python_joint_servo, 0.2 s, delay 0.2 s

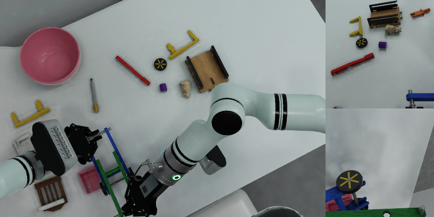R joints 37 110 -135 -81 81 53 138, 191 105 112, -18 71 -68, -96 1 27, 6. L joints -41 -84 150 57 44 38 -70, 371 102 82, 15 -64 -75, -98 1 -21, 8. Camera 171 35 949, 21 -11 -97, -47 -88 0
right.servo_j([0.651, 1.921, -2.350, -1.408, 1.410, 0.917, 2.417])
right.gripper.move(0.006)
left.servo_j([-0.723, -1.460, 2.624, 1.003, 0.771, 0.655, -1.217])
left.gripper.move(0.008)

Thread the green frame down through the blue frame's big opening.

right.servo_j([0.681, 1.932, -2.323, -1.337, 1.448, 0.929, 2.364])
right.gripper.move(0.000)
left.servo_j([-0.723, -1.460, 2.624, 1.003, 0.771, 0.657, -1.217])
left.gripper.move(0.000)
